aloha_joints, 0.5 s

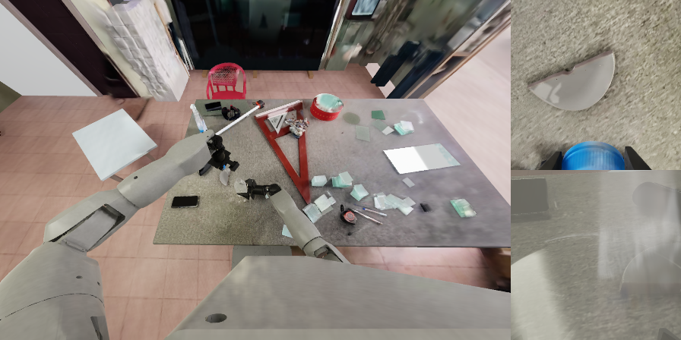R joints -5 -2 26 64 6 14 53, 470 152 70, 16 96 -23, 99 -16 -2, 62. L joints 38 49 -56 -98 -32 9 85, 532 230 229, -1 -1 -100, -85 52 1, 32. Torso joints -135. Base. Camera 161 61 884, 47 0 -88, 0 -100 0
[0.655, 0.853, -0.982, -1.704, -0.555, 0.150, 1.485, 0.35, -0.088, -0.041, 0.462, 1.109, 0.108, 0.251, 0.919, 0.69, -0.135, 0.000, 0.000, 0.000]

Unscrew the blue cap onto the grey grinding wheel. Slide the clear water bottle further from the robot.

[0.726, 0.842, -1.039, -1.529, -0.586, -0.314, 1.389, 0.17, -0.203, -0.038, 0.460, 0.975, 0.056, 0.270, 0.875, 0.56, -0.135, 0.000, 0.000, 0.000]
